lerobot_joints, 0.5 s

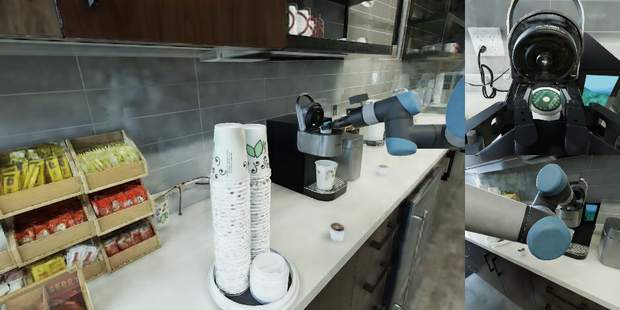R joints -227 -65 87 -170 -43 -25, 738 -323 314, 93 8 -36, 9 -100 1, 36. Camera 164 510 516, 81 -51 -31, -55 -83 -6
{"j1.pos": -226.6, "j2.pos": -64.6, "j3.pos": 86.6, "j4.pos": -170.3, "j5.pos": -43.1, "j6.pos": -24.6, "grip.pos": 42}

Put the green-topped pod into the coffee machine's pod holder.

{"j1.pos": -226.6, "j2.pos": -64.5, "j3.pos": 86.9, "j4.pos": -170.4, "j5.pos": -43.1, "j6.pos": -24.6, "grip.pos": 31}
